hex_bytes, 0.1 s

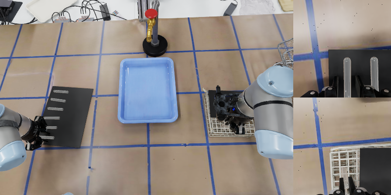R 279 677 201, 1 100 0, 4 0 100, 10. L -456 788 173, 1 100 0, 7 0 100, 31. Camera 806, -3 91 41, 100 3 0

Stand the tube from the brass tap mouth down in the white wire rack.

80280184B800800800FFF800800800800800800A78
